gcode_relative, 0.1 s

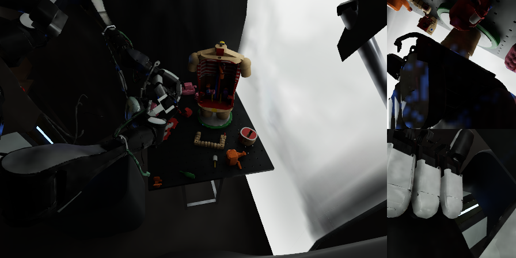R 321 -14 89, 17 19 -97, 64 -77 -3, 53, tips 49 118 76, 54 42 81, 28 80 14, 41 79 -2, 54 79 -14. L 389 19 144, 30 -92 26, 79 8 -61, 37, tips 39 -105 75, 39 -42 77, 23 -73 15, 37 -72 0, 52 -72 -12. Camera 352 -564 630, 14 64 -76, 97 -23 -2

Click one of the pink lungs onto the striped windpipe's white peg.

T1 G91 G1 X-1.4 Y13.6 Z-2.3 A-0.1 B-0.1 C-0.1 S57.5
T2 G91 G1 X-1.0 Y10.5 Z-1.8 A2.4 B-1.3 C-0.5 S34.1
